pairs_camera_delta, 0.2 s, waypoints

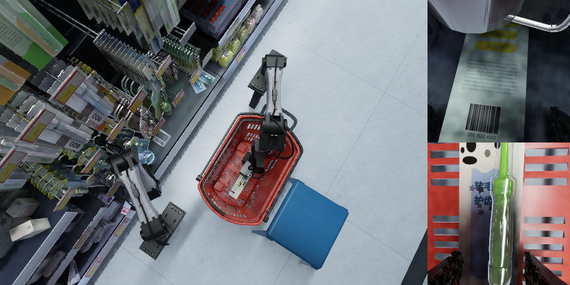R 197 138 1412, -13 50 86, -84 -51 17, 50. L -407 192 1276, -74 1 67, 17 -96 20, 90. Camera 1488, 0 -19 -98

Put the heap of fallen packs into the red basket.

R: position x=+4 y=+6 z=-1 rotation rx=-1.3 ry=+0.6 rz=-0.6 grip=+1 | L: position x=+5 y=+4 z=+10 rotation rx=+0.4 ry=+1.3 rz=+0.6 grip=+1
